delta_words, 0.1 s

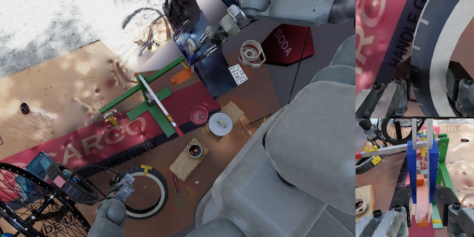R 57 958 490, -73 47 -49, -56 0 83, 26. L -249 1230 51, -9 89 44, 74 36 -57, 32. Camera 1365, 0 97 25, 100 0 0

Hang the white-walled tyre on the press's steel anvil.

R right 0 tipaway 0 close 13 L right 3 up 44 away 11 tipaway 12 ccw 7 tipleft 2 close 22
